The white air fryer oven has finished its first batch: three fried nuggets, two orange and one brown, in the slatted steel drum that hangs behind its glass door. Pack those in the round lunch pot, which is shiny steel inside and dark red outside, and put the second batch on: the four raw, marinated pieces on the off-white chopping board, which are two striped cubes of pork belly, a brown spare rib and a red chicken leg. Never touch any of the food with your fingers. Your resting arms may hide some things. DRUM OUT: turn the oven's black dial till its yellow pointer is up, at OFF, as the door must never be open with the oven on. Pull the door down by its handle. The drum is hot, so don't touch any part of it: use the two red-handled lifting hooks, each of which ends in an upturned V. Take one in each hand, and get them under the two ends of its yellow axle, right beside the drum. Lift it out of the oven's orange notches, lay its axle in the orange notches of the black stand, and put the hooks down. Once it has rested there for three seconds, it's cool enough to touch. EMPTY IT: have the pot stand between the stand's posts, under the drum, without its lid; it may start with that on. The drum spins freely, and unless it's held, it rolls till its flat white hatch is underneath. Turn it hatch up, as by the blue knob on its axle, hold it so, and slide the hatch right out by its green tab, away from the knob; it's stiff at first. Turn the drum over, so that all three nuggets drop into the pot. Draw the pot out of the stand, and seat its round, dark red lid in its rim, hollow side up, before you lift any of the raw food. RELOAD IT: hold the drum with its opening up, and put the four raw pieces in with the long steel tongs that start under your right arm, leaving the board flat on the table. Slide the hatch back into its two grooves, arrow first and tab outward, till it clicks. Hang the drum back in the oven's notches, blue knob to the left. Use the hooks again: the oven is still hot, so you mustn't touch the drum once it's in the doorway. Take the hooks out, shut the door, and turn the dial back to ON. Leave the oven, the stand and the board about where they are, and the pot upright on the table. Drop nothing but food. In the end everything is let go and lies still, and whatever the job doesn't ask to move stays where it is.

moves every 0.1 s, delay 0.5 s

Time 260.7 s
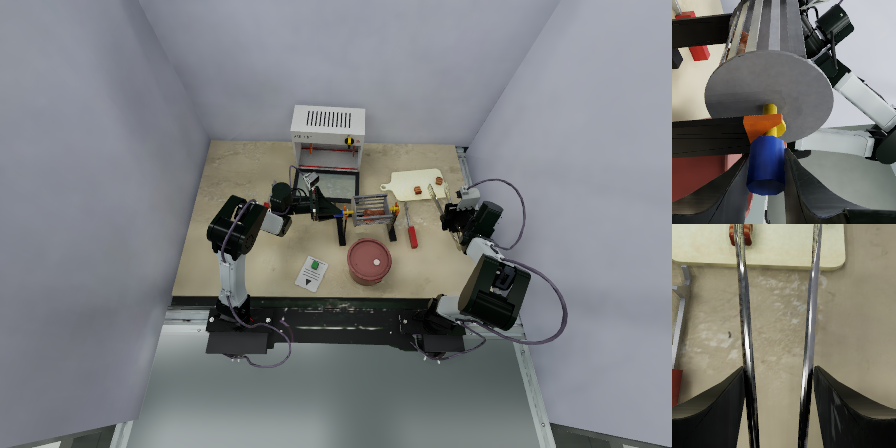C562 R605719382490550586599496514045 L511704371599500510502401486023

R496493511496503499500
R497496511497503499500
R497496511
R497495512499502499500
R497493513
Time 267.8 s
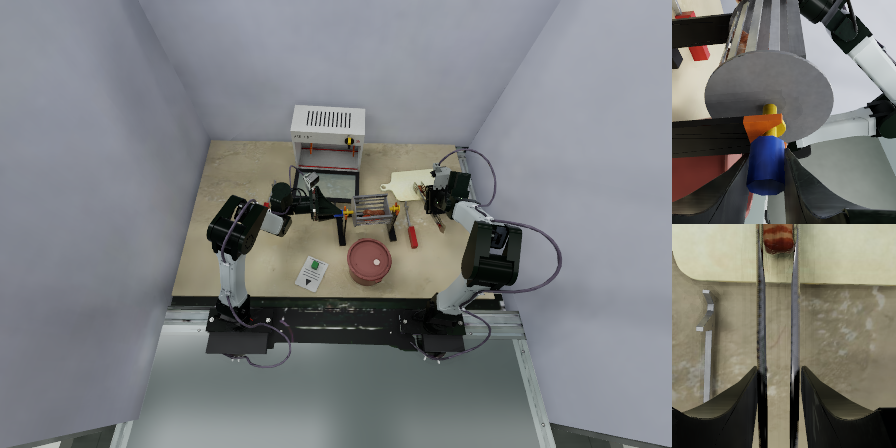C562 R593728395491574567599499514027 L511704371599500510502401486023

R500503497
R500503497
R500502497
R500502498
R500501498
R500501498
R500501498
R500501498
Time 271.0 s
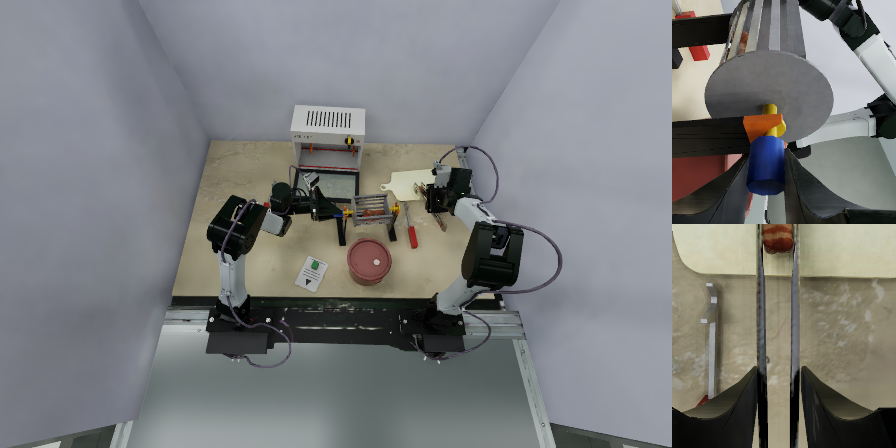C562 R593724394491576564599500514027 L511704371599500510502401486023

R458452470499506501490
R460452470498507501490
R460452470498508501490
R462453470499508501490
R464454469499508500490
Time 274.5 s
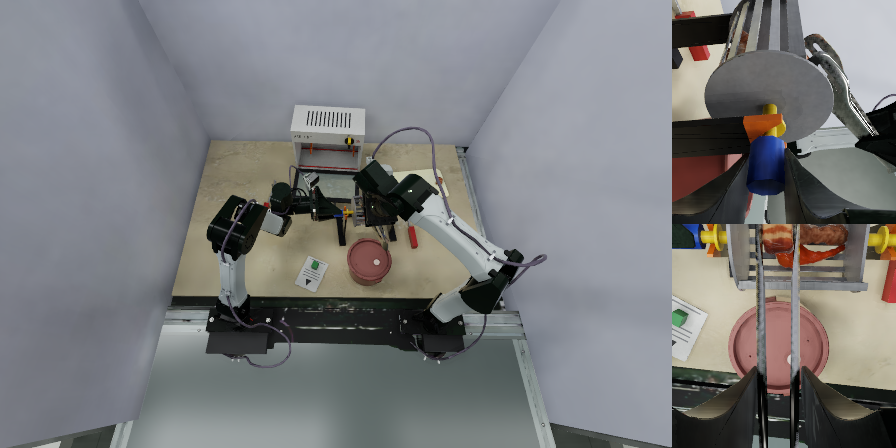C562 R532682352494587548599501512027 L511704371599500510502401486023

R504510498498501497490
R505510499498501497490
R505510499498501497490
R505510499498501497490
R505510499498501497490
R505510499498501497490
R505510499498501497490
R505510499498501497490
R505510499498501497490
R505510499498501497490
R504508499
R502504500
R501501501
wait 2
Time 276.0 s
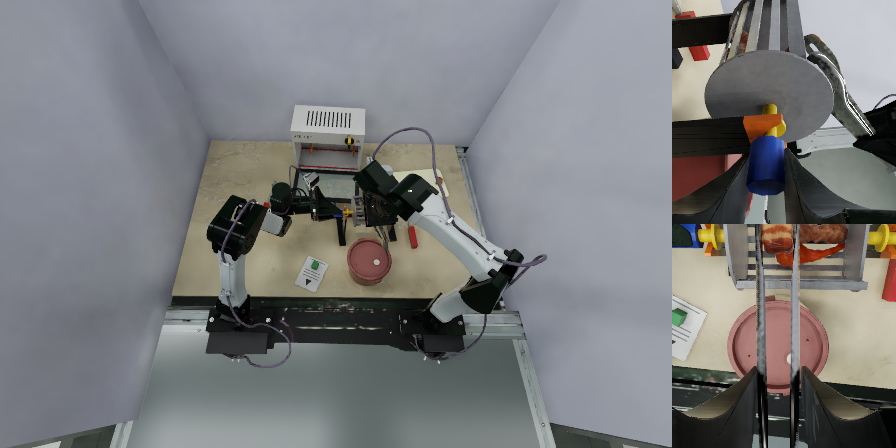C562 R533683352494588547599500512027 L511704371599500510502401486023

R501501501500501500515
R501501501500501500515
R501501501500501500514
hold
hold
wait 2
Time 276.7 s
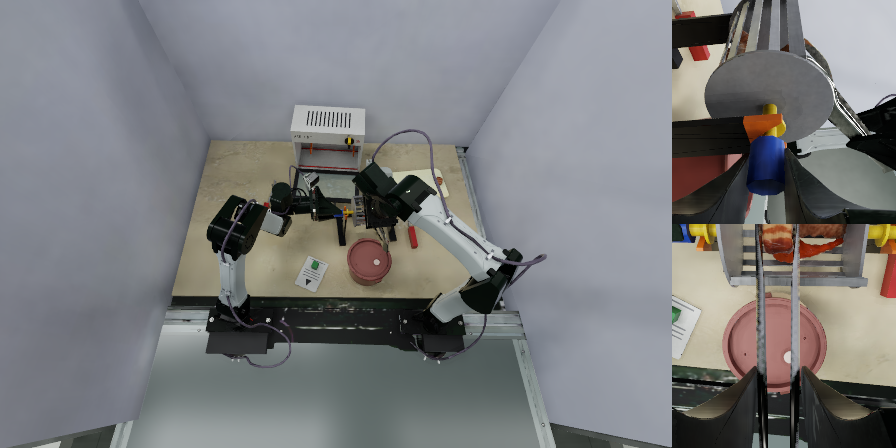C562 R533684352495589546599499512034 L511704371599500510502401486023

hold
hold
R500486501508500501500
R500471501516500502500
R513461511520502502500
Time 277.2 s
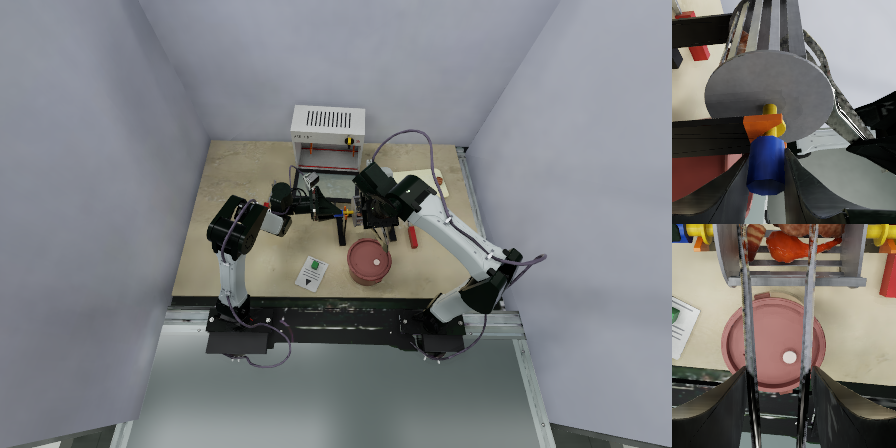C562 R534685352496589546599499511042 L511704371599500510502401486023

R525452520522503503500
R537462530518505503500
R541474535513505501500
R537485534510502500500
R532499531507500499500
R527508527505497500500
R524511527505497502500
R512503520506495503500
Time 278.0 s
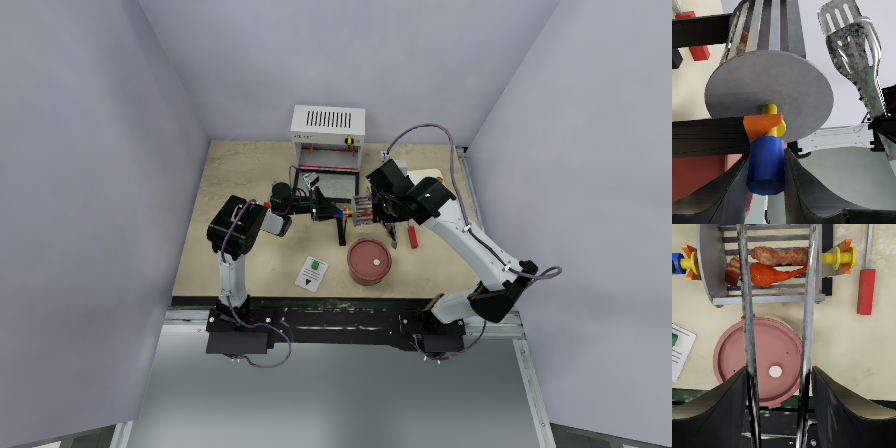C562 R542676357498580559600499505042 L511704371599500510502401486023

R510501522508495503500
R512501524508495503500
R519506528508497503500
R515501523507497503500
R513501524508496503500
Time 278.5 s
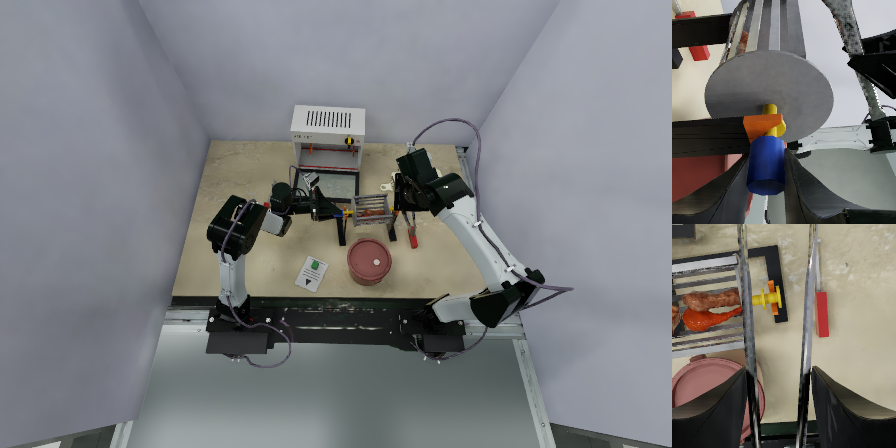C562 R558681367506579561600495495042 L511704371599500510502401486023

R513502527508496503500
R519508531508497502500
R514504525507497502500
R513506527507496501500
R513507530507495501500
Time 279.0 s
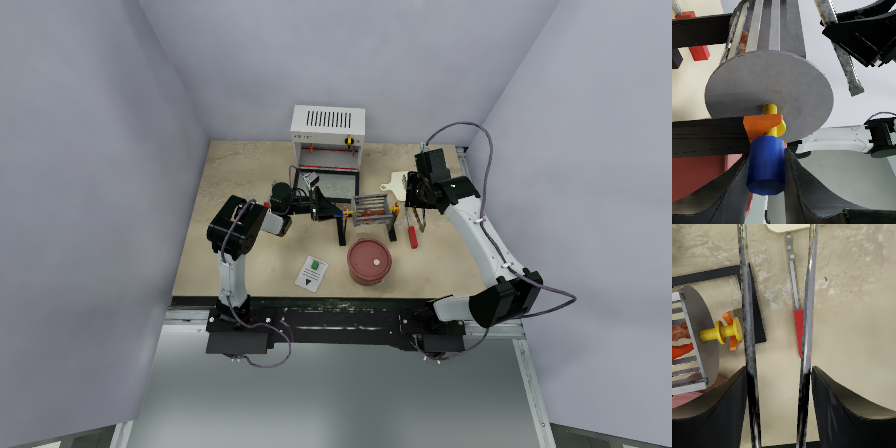C562 R568687373508578562600496492042 L511704371599500510502401486023

R520512534507496501500
R515508528506497501500
R514507528507497501500
R514506530508496501500
R521510535508497501500
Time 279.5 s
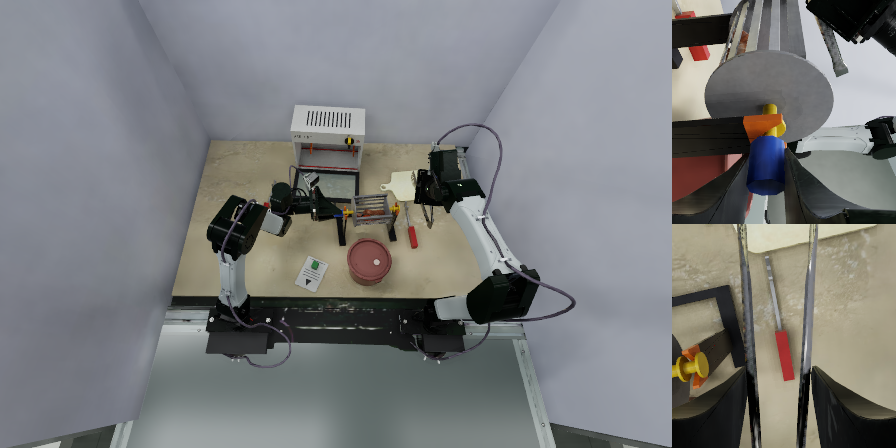C562 R577692379509577564599497489042 L511704371599500510502401486023

R517507529507497501500
R517507529507497500500
R516506531508496500500
R521509536508497500500
R517507529507497500500
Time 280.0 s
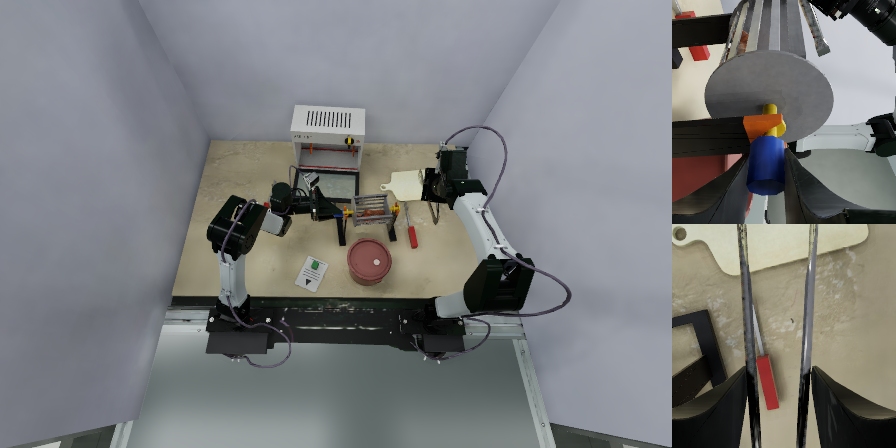C562 R586699387511576564599498486042 L511704371599500510502401486023

R518506530507497500500
R516501531509496500500
R518502534509497500500
R517501532508497499500
R513498529509497499500
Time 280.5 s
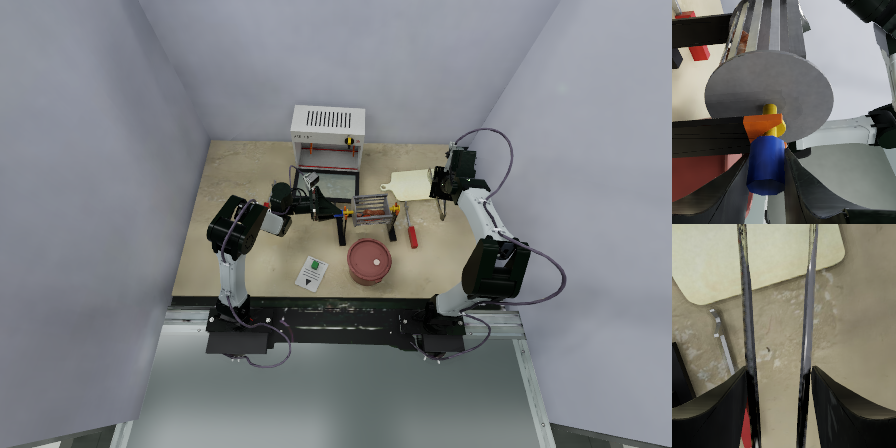C562 R597707394514575564598498481042 L511704371599500510502401486023

R508493528510496499500
R505489528511495499500
R504491525510496499500
R503492523509496499500
R502492521508496499500
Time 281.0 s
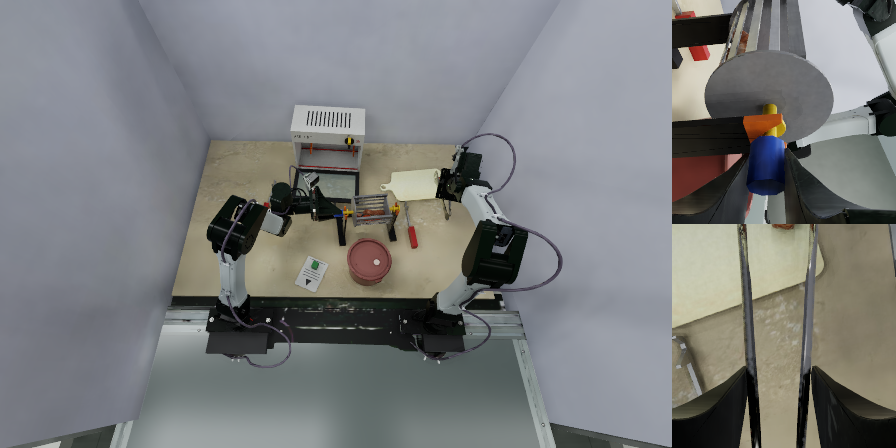C562 R605716399515576563598498478042 L511704371599500510502401486023

R502493519508496499500
R502494518507496499500
R502494517507496499500
R500493515506495499500
R499492514506495499500
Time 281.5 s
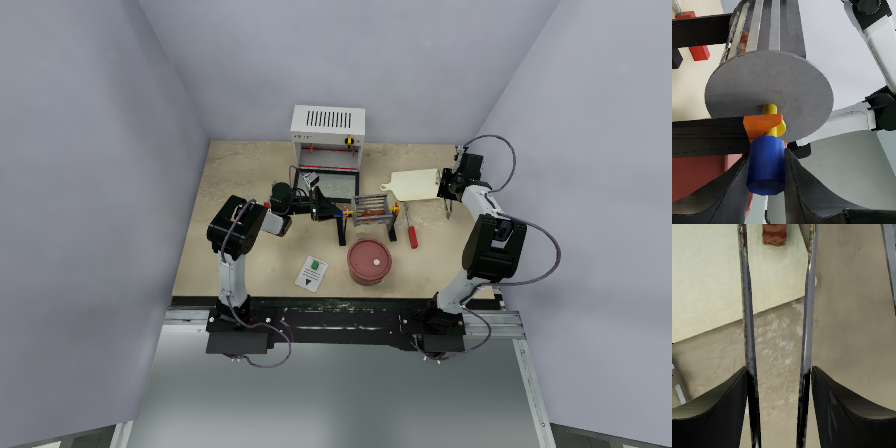C562 R608718402516574565597499477042 L511704371599500510502401486023

R498490513506495499500
R498490513506495499500
R498490512506496499500
R498490512506496499500
R497491512505496500500
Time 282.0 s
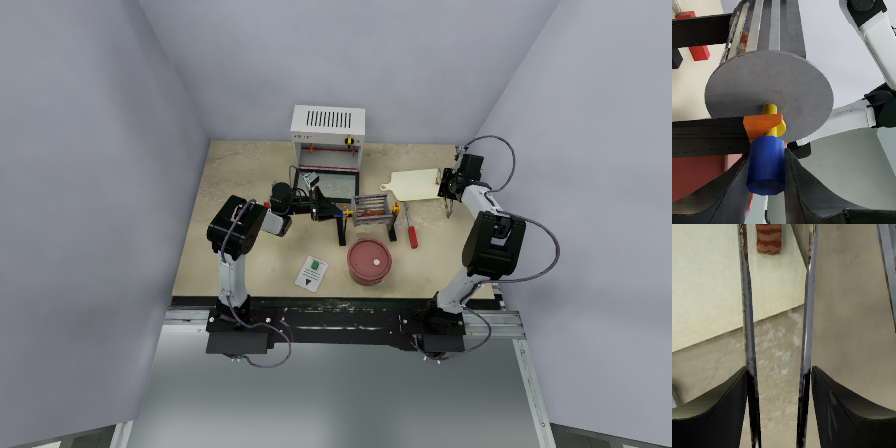C562 R610720404517574566597499477042 L511704371599500510502401486023

R498491511505496500500
R497491511505496500500
R497491511505496500500
R497491511505496500500
R497491511505496500500
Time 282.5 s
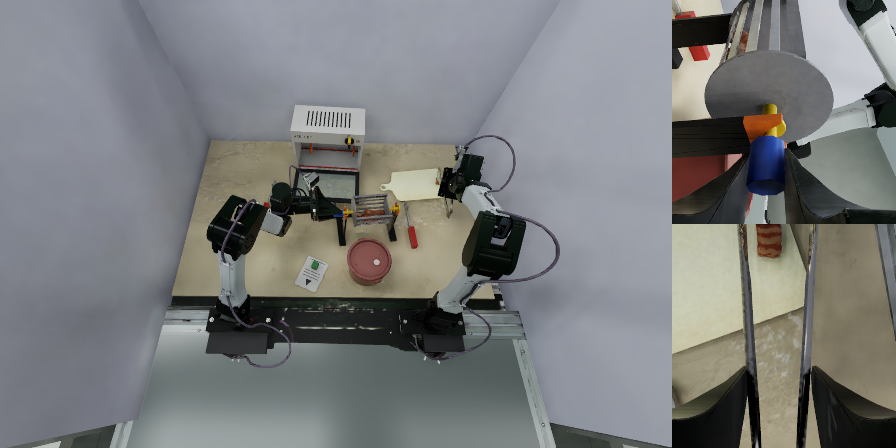C562 R610720405517573566597499477042 L511704371599500510502401486023

R497491511505496500500
R498491510505496499500
R499492509504497499500
R500493507503498499500
R500494505
R500495504
R500495504
R500495504
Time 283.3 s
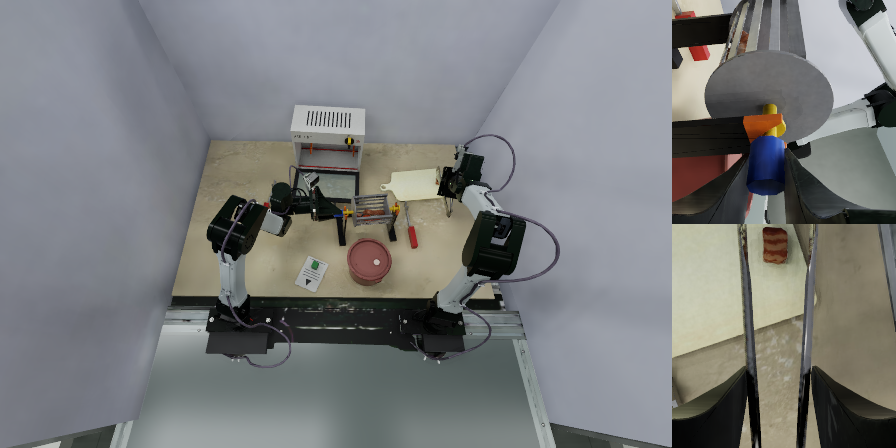C562 R609719406515572568598499480042 L511704371599500510502401486023

R500495504
R500495504
R500495504
R500495504
R500495504
R500503503
R500510503
R500516502500500500500
R499520499498500501500
R498520496496500501500
R498518495496500501500
R498516494496500501500
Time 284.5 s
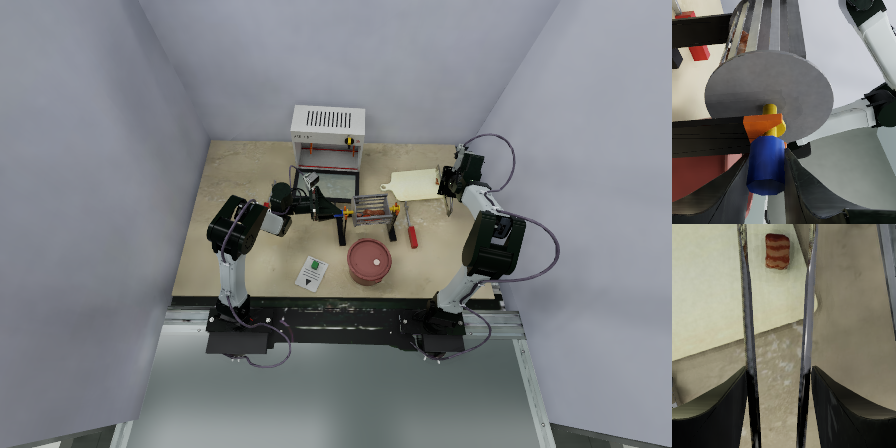C562 R609719407514570570598499481042 L511704371599500510502401486023

R498516494496500501500
R498515494496500501500
R498516494496500501500
R498515494496500501500
R498513494497500501500
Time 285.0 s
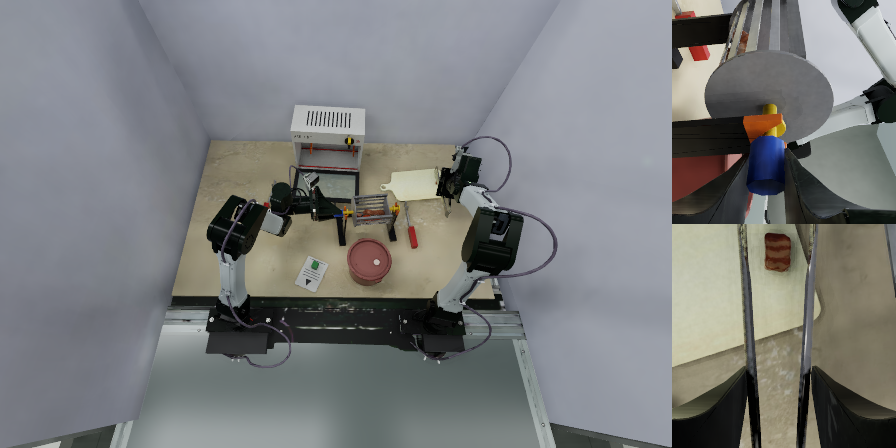C562 R609723408514571569598499481042 L511704371599500510502401486023

R498510494
R498508494
R498507494
R498507494
R499507494
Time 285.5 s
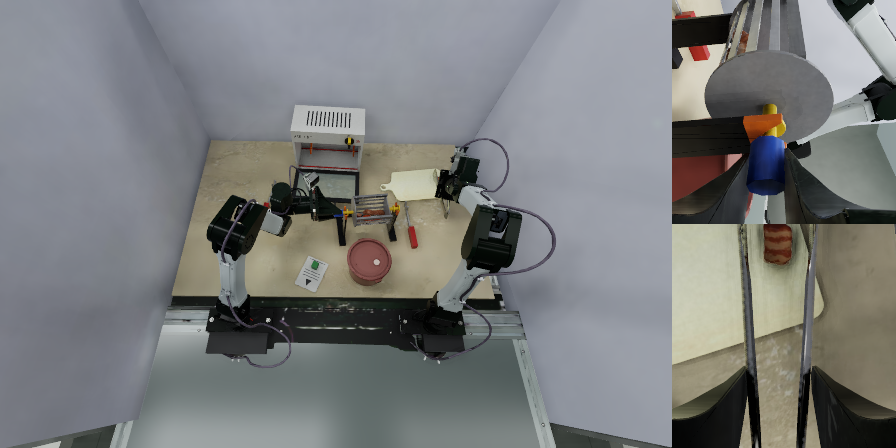C562 R609726408514573567598499481042 L511704371599500510502401486023

R498507494
R498507494
R499507494
R499507494
R499507494
R499507494
R499507494
R499506494
R499504496
R500502498
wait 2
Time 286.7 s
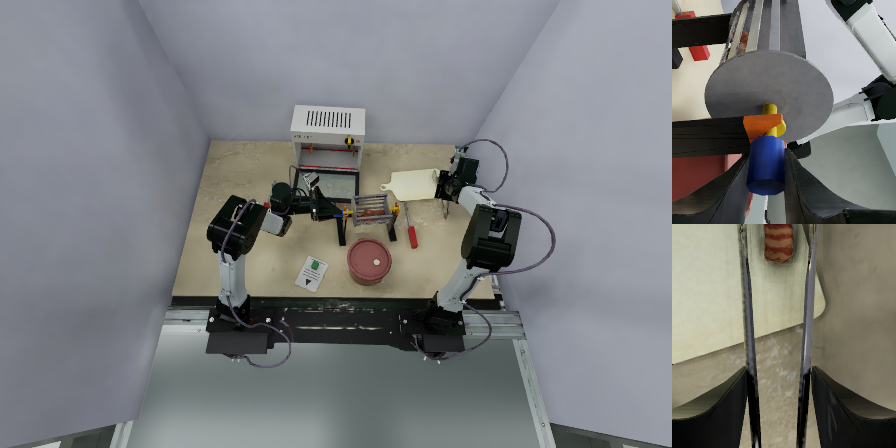C562 R609727408513573567598500481042 L511704371599500510502401486023

R500500499500500500460
R500500499500500500460
R500500499500500500471
R500501498499500500476
R500500499499500500475
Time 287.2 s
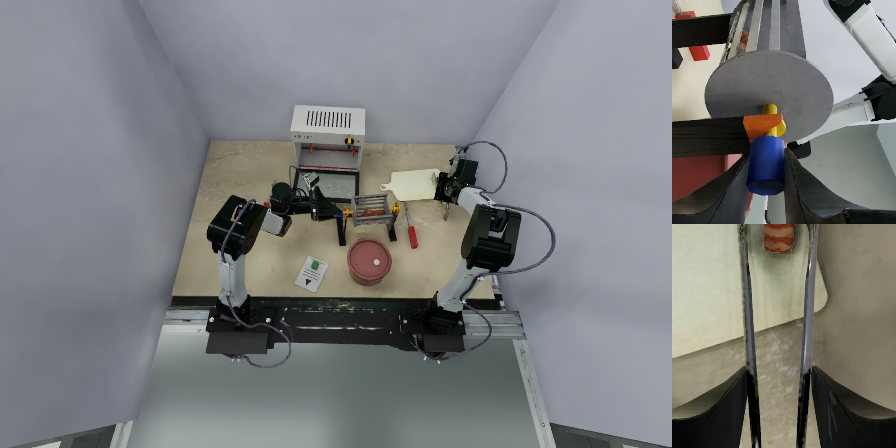C562 R609729406513574566598500481042 L511704371599500510502401486023

R500500499499500500475
hold
hold
hold
hold
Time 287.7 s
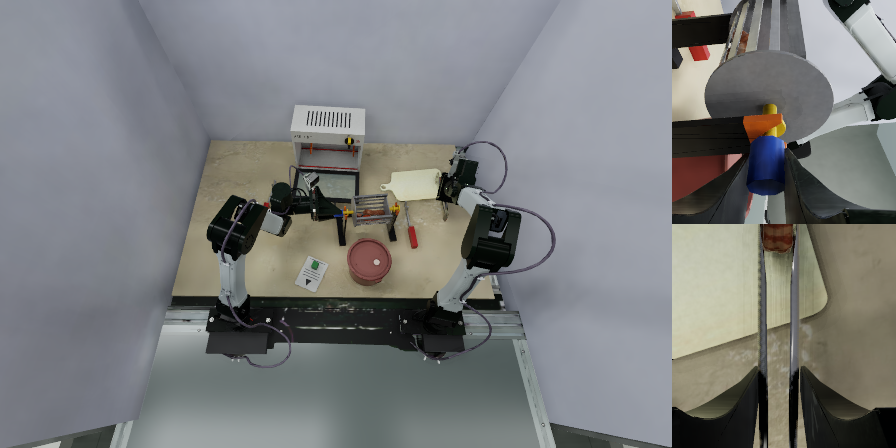C562 R609728407513574566598500481026 L511704371599500510502401486023

R500487498
R500474498
R495461496
R490450494500499499490
R477440488501498499490
R465435482502497499490
R453436476502495499490
R449442471500495500490
R451446469499497500490
R454449468498498500490
R455450467498499500490
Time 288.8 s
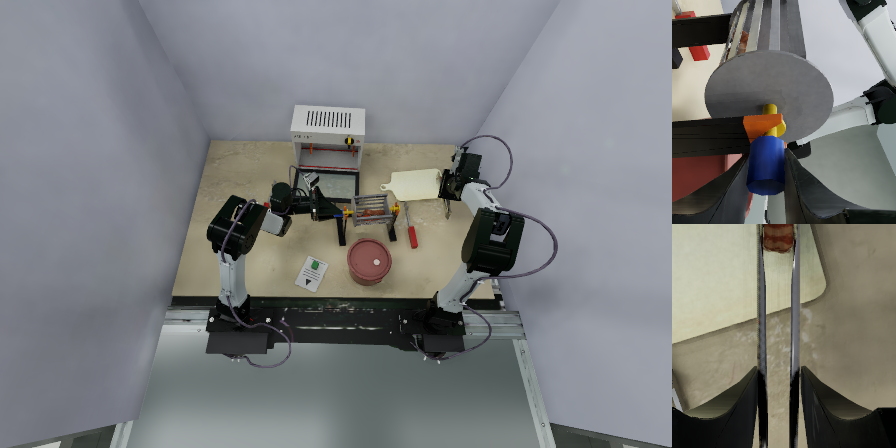C562 R606720404512577563598500482027 L511704371599500510502401486023

R455450465498499500490
R456449465499500500490
R456450464499500500490
R458451463498500500490
R459452462498500500490
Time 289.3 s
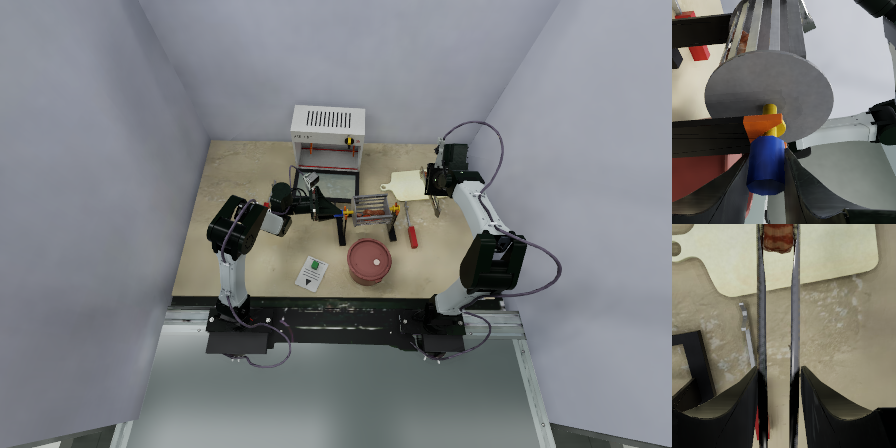C562 R586703395505578562600499494027 L511704371599500510502401486023

R460452462498501499490
R461454461497501499490
R467463462497501499490
R473475463495502498490
R481486465494503497490
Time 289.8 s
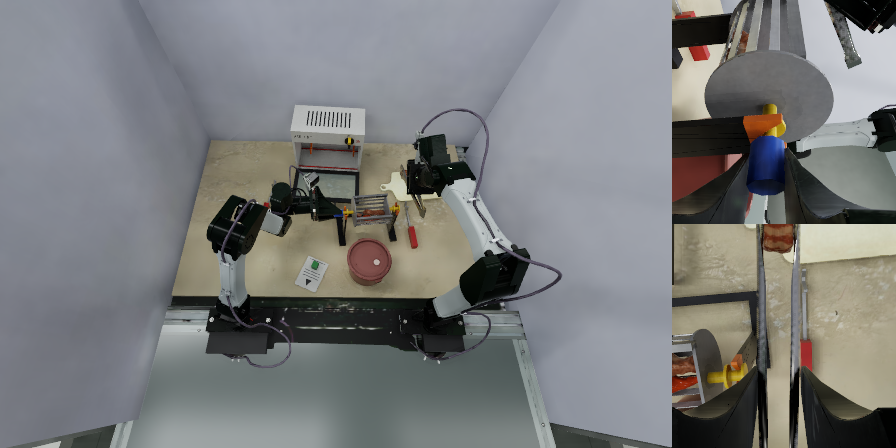C562 R565687384499580560600499503027 L511704371599500510502401486023

R486494462495503497490
R489499459496503497490
R493502458497502498490
R500500467499503498490
R506506475497504498490
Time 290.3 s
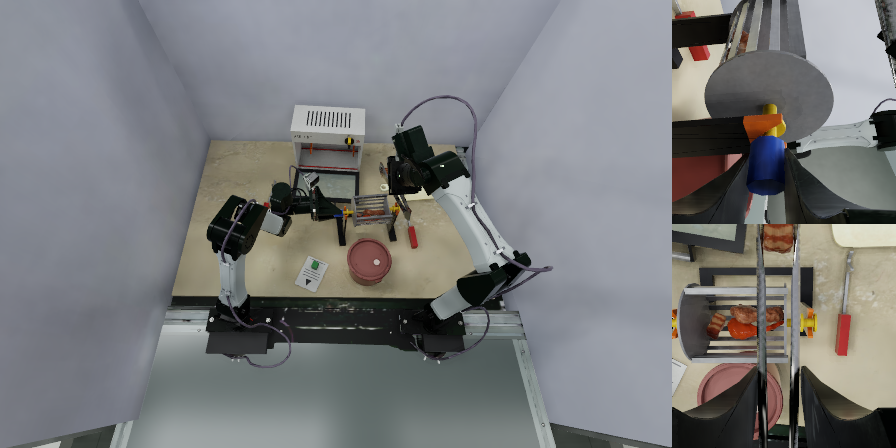C562 R547671372493581559599501511027 L511704371599500510502401486023

R507510484495505498490
R506516486492504497490
R504514487493503497490
R503513490492502498490
R502515492491502498490
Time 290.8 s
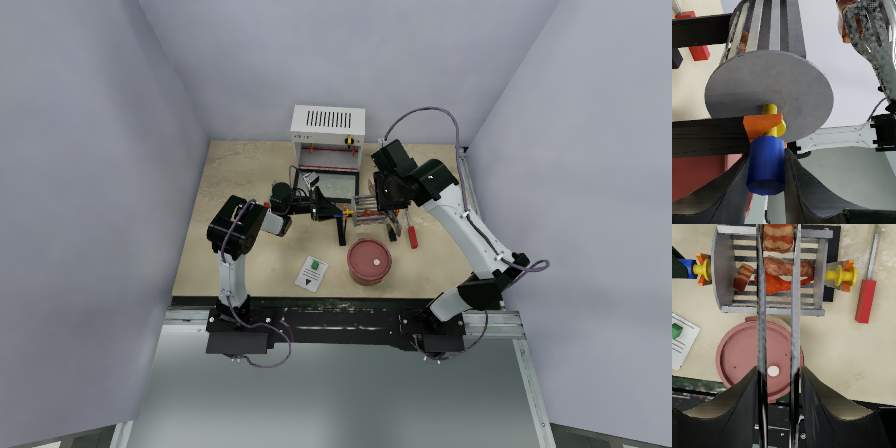C562 R539672359492584553599501515027 L511704371599500510502401486023

R502516493491502498490
R502516494491502498490
R504515494491502498490
R505514494491502498490
R504513494492502498490
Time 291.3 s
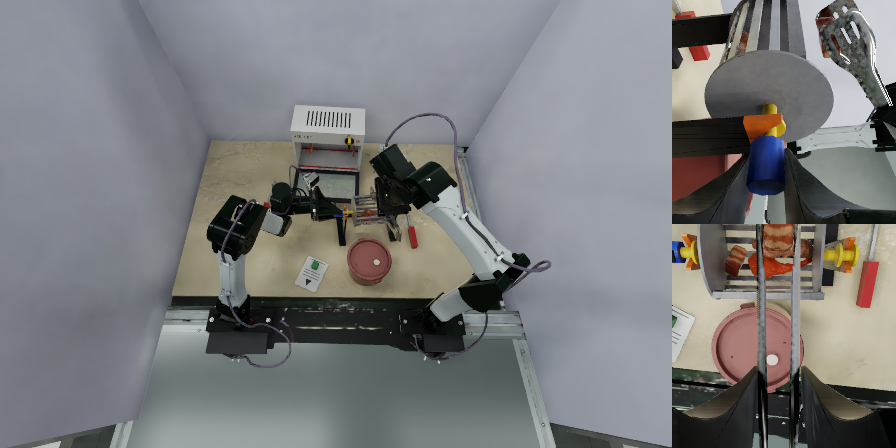C562 R540676356494587548599500512027 L511704371599500510502401486023

R504510494494501498490
R504507493495501498490
R504506494496501497490
R505505494497501497490
R505505494497501497490
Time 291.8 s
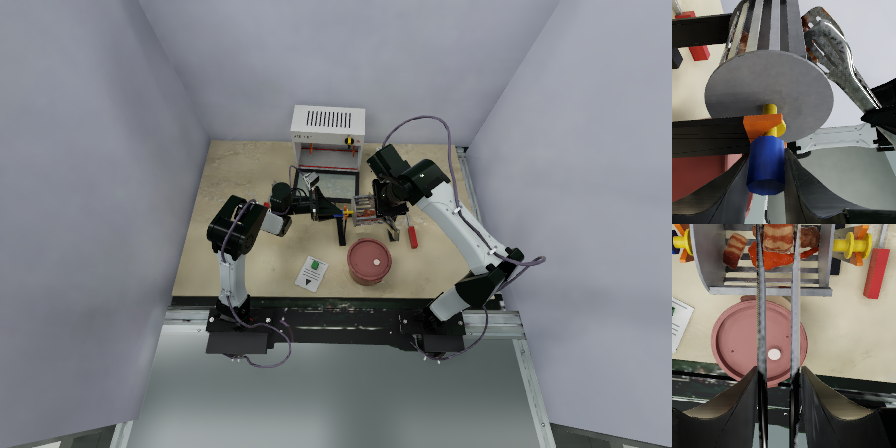C562 R539680356494591541599501512027 L511704371599500510502401486023

R505504494497501498490
R505504495497501498490
R505504495497501498490
R505504495497501498490
R504504494498501497490
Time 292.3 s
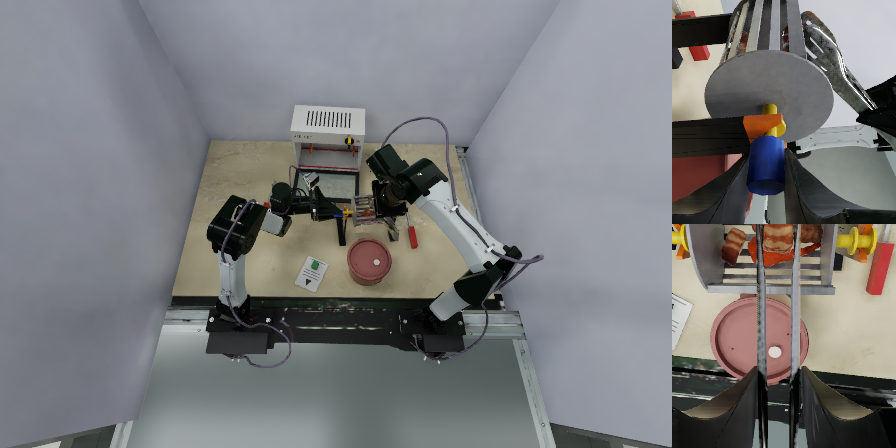C562 R539681356494592539599501512027 L511704371599500510502401486023

R504504494498501497490
R504504494498501497490
R506504495498501497490
R506504495498501497490
R506504495498501497490
R505503495498501497490
R505503495498501498490
R505503496498501498490
R505503497498501498490
R504502496
R503502496
R503502496
R503502496
R503502496
R503502496
R503502497
R503501498
R502501499
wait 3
R501501500500501499515
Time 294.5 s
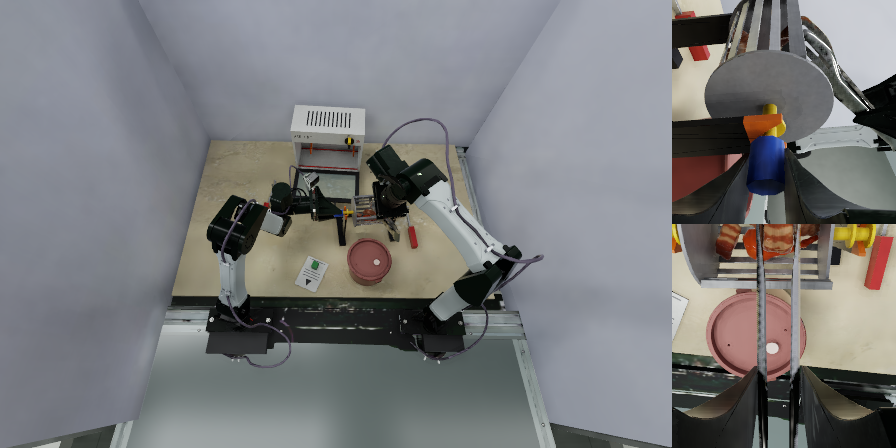C562 R540681355496593537599500512027 L511704371599500510502401486023

R501501500500501499515
R501501500500501499515
hold
hold
hold
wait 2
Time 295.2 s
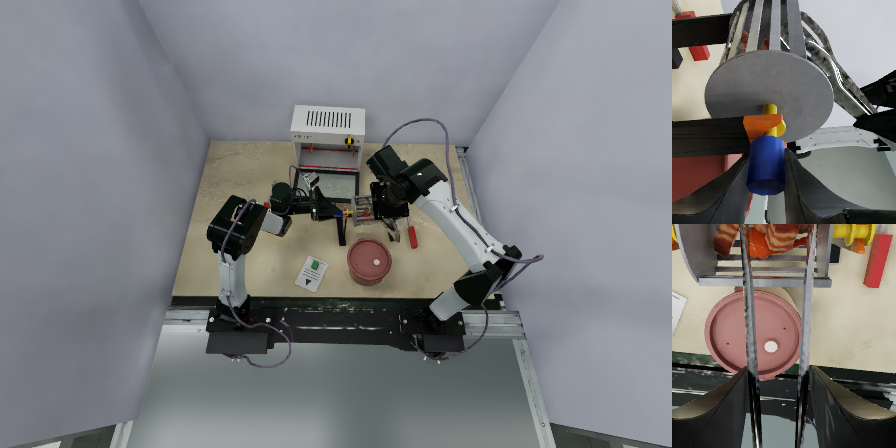C562 R540682355496593537599500512041 L511704371599500510502401486023

hold
R500487501508500501500
R499473500516500502500
R507460509521500503500
R514448518524500505500
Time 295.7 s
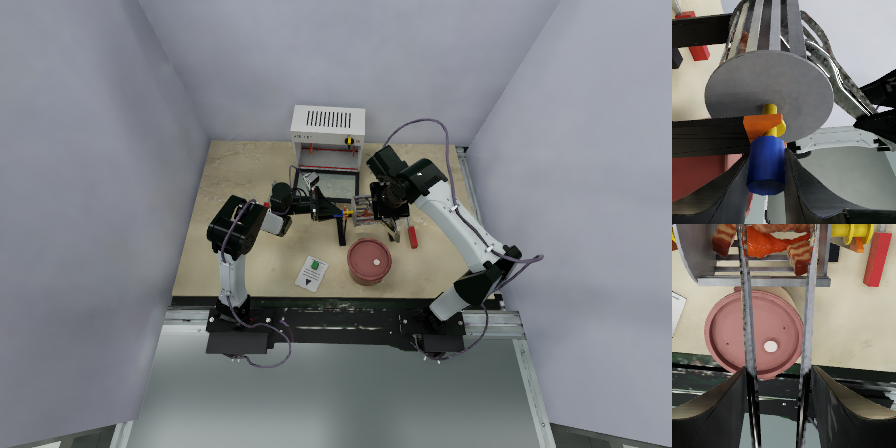C562 R541682355497593537599499511042 L511704371599500510502401486023

R526453529522501505500
R532459536520500504500
R530468535517499504500
R529484526516497503500
R526497518515495504500
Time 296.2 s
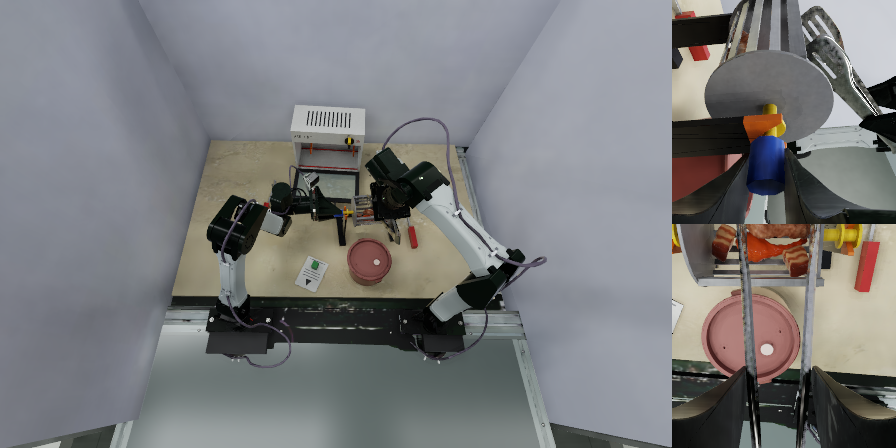C562 R541678354498590544599497511042 L511704371599500510502401486023

R524508512514493504500
R523510512515493505500
R520509516517493506500
R518510518517493505500
R518509519517492505500
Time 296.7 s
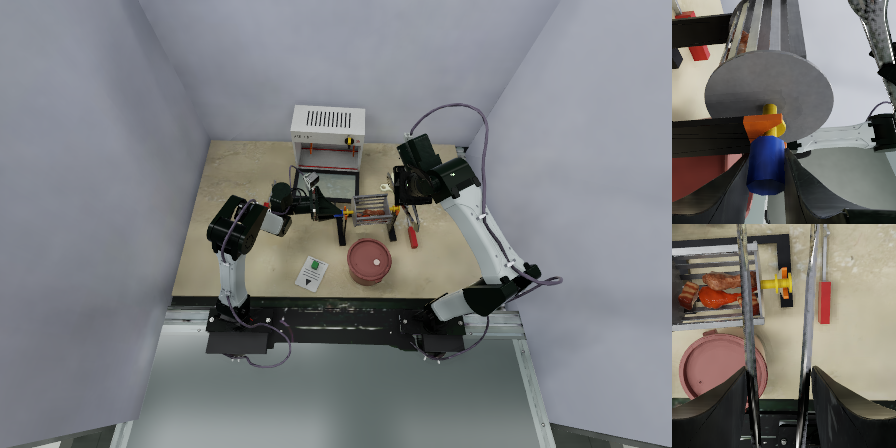C562 R556672364502582557600496504042 L511704371599500510502401486023

R518508520518492505500
R518508520518492504500
R519507520519492504500
R519507521519491503500
R520506521519491502500
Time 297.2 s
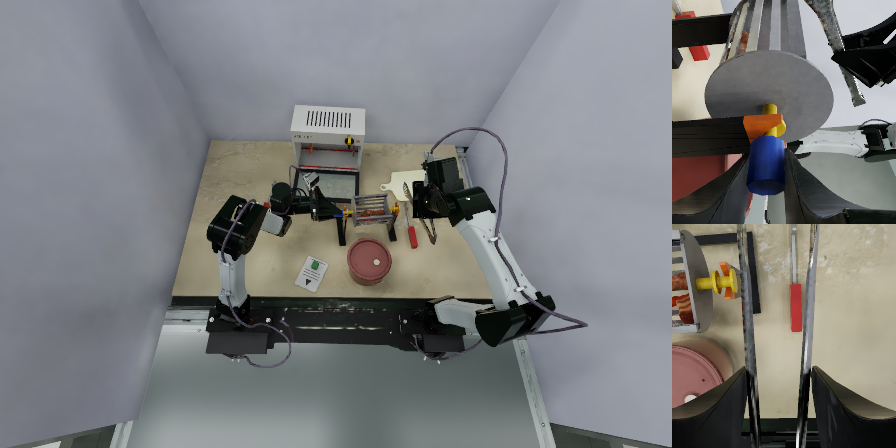C562 R570684362502579561600496502042 L511704371599500510502401486023

R520506522519491502500
R520505522520491501500
R521504523520491501500
R522504522521491500500
R523503524521490499500
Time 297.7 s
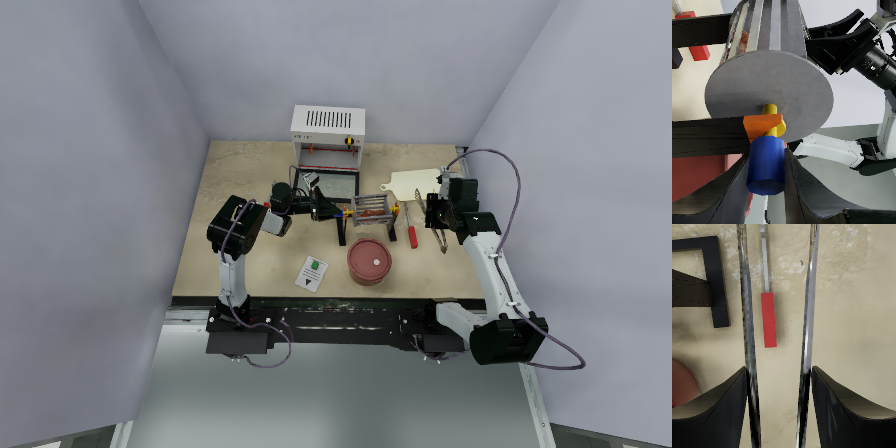C562 R583697363501575566600498500042 L511704371599500510502401486023

R523503523521490498500
R524503524521490497500
R526505525521490497500
R526505524520490496500
R527505524520490496500
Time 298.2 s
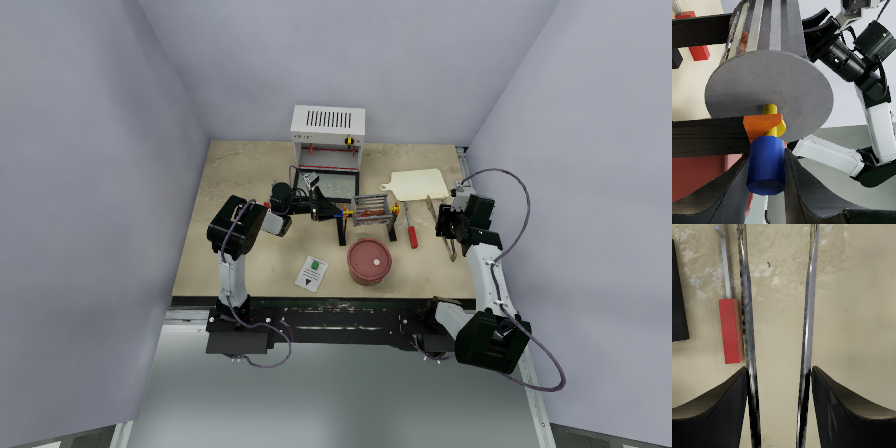C562 R595709363501570571600501498042 L511704371599500510502401486023

R527504524521490495500
R527504524521490494500
R519508522519490494500
R511507522518490493500
R504502522516490492500
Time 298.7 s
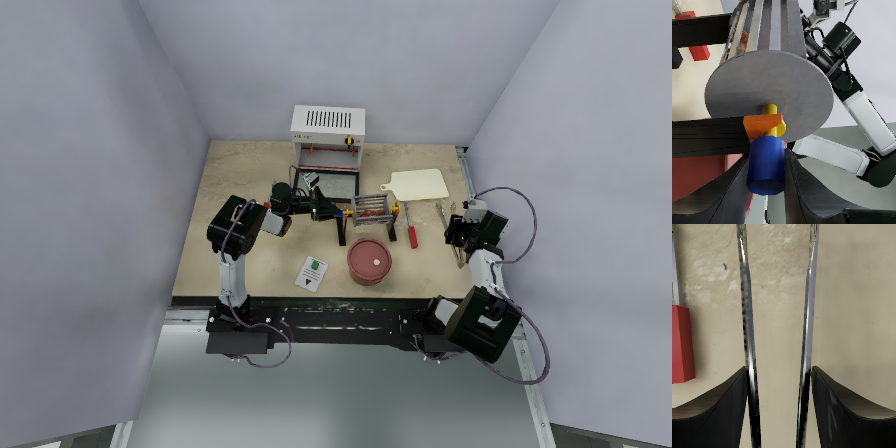C562 R607721364500564577600504496042 L511704371599500510502401486023

R503498521515491492500
R504494520515492492500
R503494519514492493500
R501491516512493494500
R501490515511493494500
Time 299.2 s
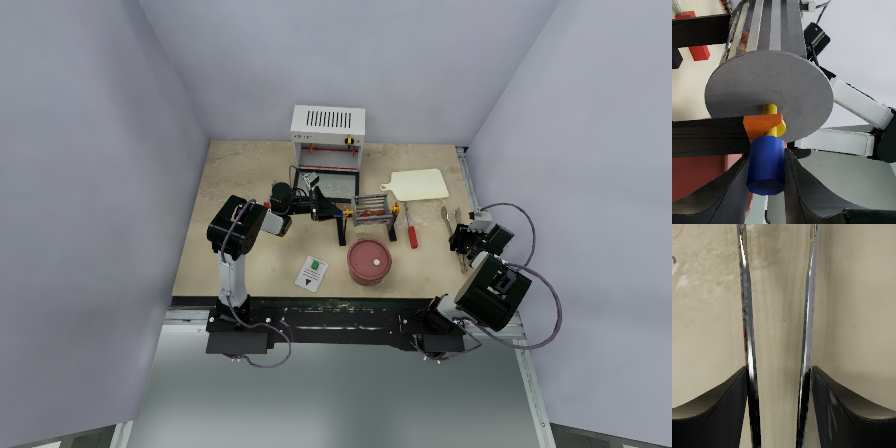C562 R615735364499559581600506497042 L511704371599500510502401486023

R501489514511493494500
R500493512510493495500
R499494511509494496500
R498494509507494497500
R497497507506494497500
